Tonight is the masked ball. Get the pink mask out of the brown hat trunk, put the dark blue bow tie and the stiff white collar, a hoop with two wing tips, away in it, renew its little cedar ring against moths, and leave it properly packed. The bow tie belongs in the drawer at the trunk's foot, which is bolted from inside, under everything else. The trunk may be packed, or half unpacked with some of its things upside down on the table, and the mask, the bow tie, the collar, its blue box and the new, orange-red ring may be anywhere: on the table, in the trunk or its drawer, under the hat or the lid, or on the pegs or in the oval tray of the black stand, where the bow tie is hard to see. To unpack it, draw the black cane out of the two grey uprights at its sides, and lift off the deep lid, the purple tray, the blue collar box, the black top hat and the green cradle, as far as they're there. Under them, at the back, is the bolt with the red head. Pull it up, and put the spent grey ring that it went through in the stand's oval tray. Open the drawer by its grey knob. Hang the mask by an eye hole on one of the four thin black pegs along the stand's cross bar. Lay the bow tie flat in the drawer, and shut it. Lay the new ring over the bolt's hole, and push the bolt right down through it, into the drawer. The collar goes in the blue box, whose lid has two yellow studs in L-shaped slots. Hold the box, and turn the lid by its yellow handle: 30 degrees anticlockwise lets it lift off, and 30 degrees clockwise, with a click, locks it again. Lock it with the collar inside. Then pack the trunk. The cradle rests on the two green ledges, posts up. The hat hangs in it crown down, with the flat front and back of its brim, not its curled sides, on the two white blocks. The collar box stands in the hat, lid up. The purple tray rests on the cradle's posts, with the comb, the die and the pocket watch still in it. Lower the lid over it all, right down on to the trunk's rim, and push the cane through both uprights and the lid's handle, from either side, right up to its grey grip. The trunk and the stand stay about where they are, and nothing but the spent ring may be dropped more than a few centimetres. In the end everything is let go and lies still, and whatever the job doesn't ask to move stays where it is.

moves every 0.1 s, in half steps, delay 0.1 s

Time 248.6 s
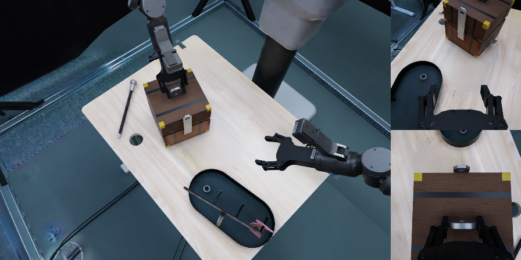C563 R488674368520586454408500461044e473605478 L546669320424554537544501590071e659597331

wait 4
R501506499
R500510500
R501510501
R499512501
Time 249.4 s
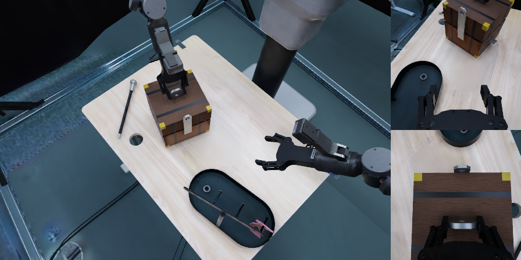C563 R488675368520586453408500461044e473606477 L546669320424554537544501590071e659597331

R499512501
R499514501
R500508500499500501515
R500504500499500501515
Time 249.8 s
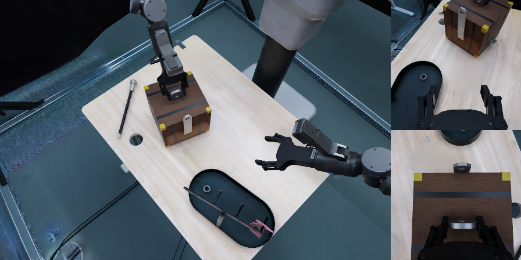C563 R488677368519586453408499461045e473607477 L546669320424554537544501590071e659597331

R500500500500500500513
hold
hold
hold
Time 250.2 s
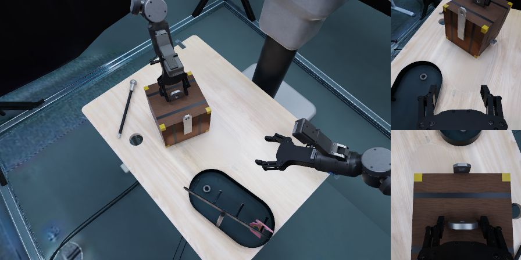C563 R488677368519586453408499461058e473606479 L546669320424554537544501590071e659597331

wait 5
R494476514
R489452528
R468448533494504500490
R454460536493510499490
R454472536494512500493
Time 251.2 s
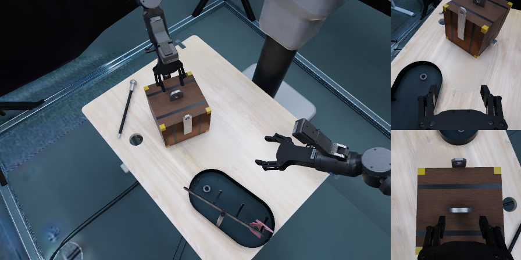C563 R482669375518585451407499464049e473603486 L546669320424554537544501590071e659597331

R452480534492512500491
R447490534489514500492
R435498540490516502494
R465500524494510500500
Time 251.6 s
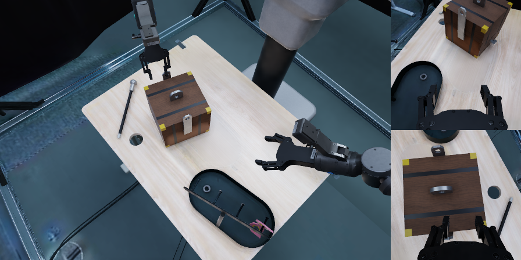C563 R471666381513582444404496473041e475603496 L546669320424554537544501590071e659597331

R466512523494508500500e512514531
R455522529489510500500
R440532539490514499500
R442542533493514496500
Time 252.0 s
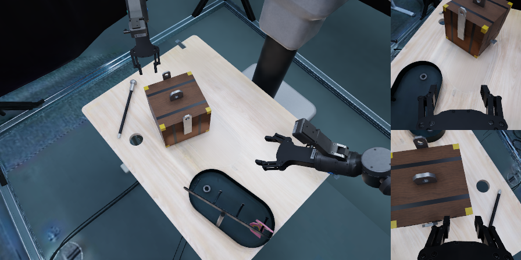C563 R462669387508578438402495480040e477605503 L546669320424554537544501590071e659597331

R449550526493512493500
R451558527494512492500
R471538522499508493500
R476542521497510494500
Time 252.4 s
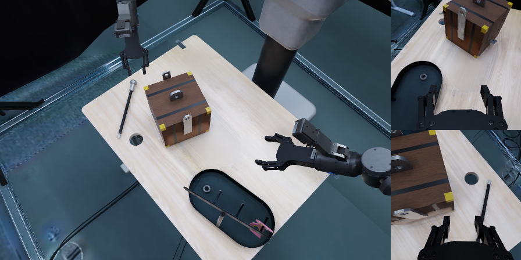C563 R453678391507574433401499488040e479607505 L546669320424554537544501590071e659597331

R473552519494512494500
R462570530496516493500
R479544519496510496500
R483546520496510499500
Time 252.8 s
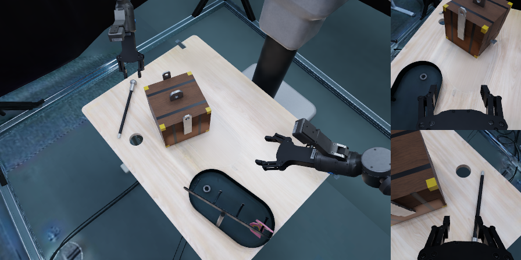C563 R447687394503571429400501496040e480611506 L546669320424554537544501590071e659597331

R479556521490512499500
R475568531490514499500e516534510
R486550523496510499500e511528508
R490536516494510500500
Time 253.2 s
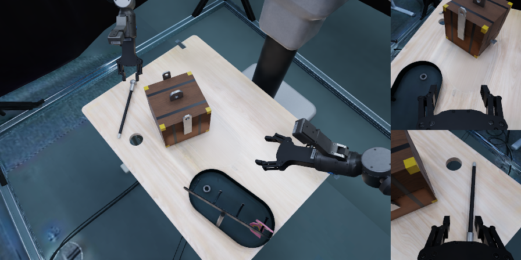C563 R443697398498567426400502504040e482614507 L546669320424554537544501590071e659597331

R489530511492508503500
R492538517496508501500
R494532514497506500500
R497526511497504500500
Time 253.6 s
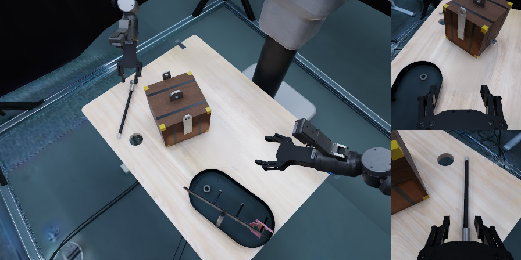C563 R441702400493563423400500509040e483617508 L546669320424554537544501590071e659597331

R496520510497504500500
R497518509
R499516507497504500500
R499516507
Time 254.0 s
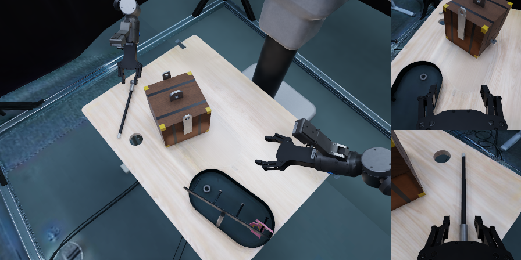C563 R440704401491561422401500511040e483618508 L546669320424554537544501590071e659597331

R499516507499504499500
R497514506
R501510504
R503504503
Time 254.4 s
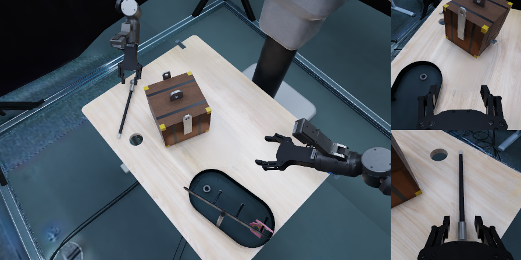C563 R439707402490561421401501513040e484619507 L546669320424554537544501590071e659597331

R503502503
hold
hold
hold
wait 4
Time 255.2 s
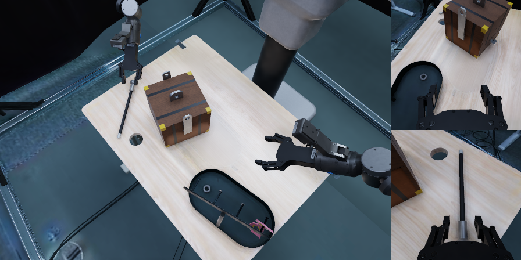C563 R439707402490561421401501513040e484620507 L546669320424554537544501590071e659597331

hold
R499518499
R499530499
R501536501
R499520501
R499516501
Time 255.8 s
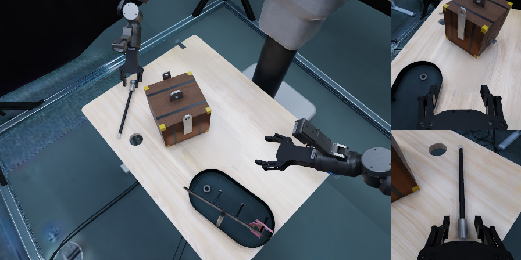C563 R439712402490561421401501513040e484622505 L546669320424554537544501590071e659597331

R499516501
R501518501
R501514501
R500512500
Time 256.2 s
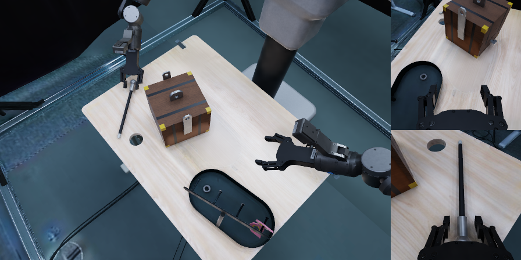C563 R439715403490561421401501513040e484624504 L546669320424554537544501590071e659597331

R500512500
R500514500
R501514501
R501510501
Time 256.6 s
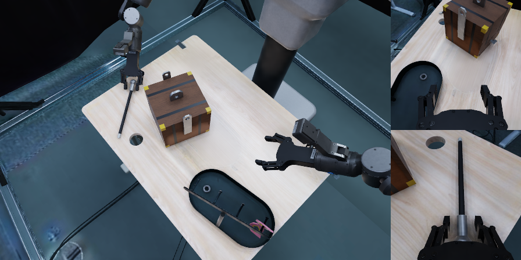C563 R439717403490561421401501513040e484625503 L546669320424554537544501590071e659597331

R500504500499500501460
R501502499499500501460
R500502500500500500473
R500502500500500500485
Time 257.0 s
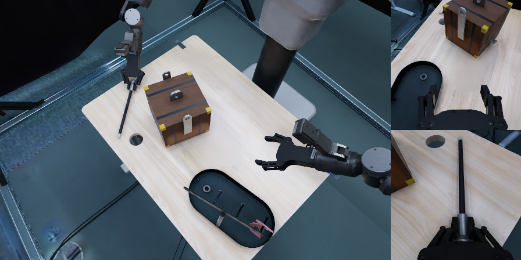C563 R439717403489560421401500513016e484625503 L546669320424554537544501590071e659597331

R500502500500500500485
R500502500500500500485
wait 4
R501482499
R501464501
R499438524
R498426545499502501490
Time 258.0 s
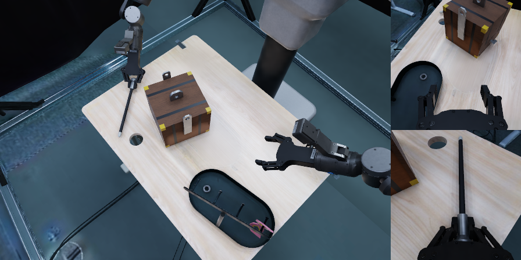C563 R440712405490561421401501513016e485621507 L546669320424554537544501590071e659597331

R502438561499498501490
R511450558496490501490
R511458558497486500490
R511462561499482501490
